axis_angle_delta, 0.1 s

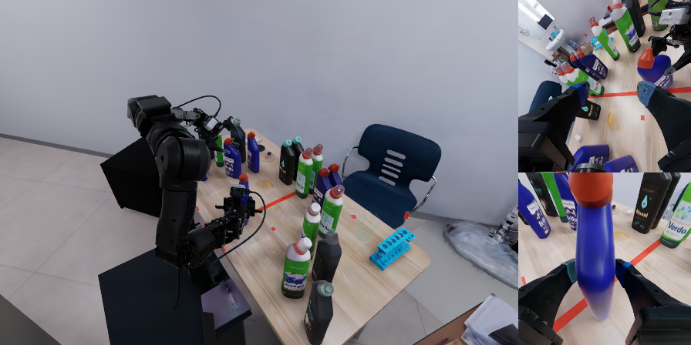R 223 -12 125, 64 73 -25, 75 -66 0, 41. L 262 105 284, 37 -87 -33, -82 -13 -56, 62. Camera -120 -639 784, 44 66 -60, 83 -55 0

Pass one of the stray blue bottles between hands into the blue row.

right position: 0.6 0.1 1.6; rotation: 0.75 -0.64 -0.14 3.6; gripper: 0.0
left position: 0.0 0.0 0.0; rotation: -0.97 -0.06 0.23 0.1; gripper: 6.2
